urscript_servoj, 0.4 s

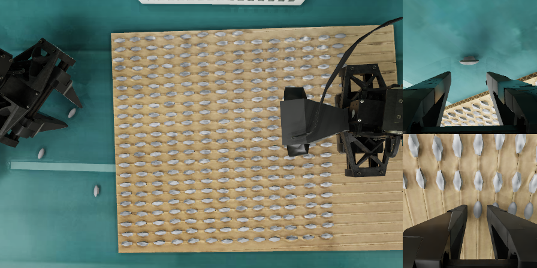R joints -8 2 43 -1 45 -11, 46 -193 19, 1 -1 -100, 100 6 1, 12. L joints 35 -12 63 -37 36 -80, 65 245 29, -20 -33 -92, 82 -57 3, 29. Camera -5 10 686, 5 3 -100, 1 -100 -3
servoj([-0.1483, 0.0389, 0.7508, -0.0223, 0.7853, -0.1998]) # right
rq_move(202) # right
servoj([0.6144, -0.2105, 1.0931, -0.6479, 0.6227, -1.3989]) # left
rq_move(125) # left

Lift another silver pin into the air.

rq_move(205) # right
servoj([0.6173, -0.1980, 1.0871, -0.6484, 0.6197, -1.3950]) # left
rq_move(127) # left
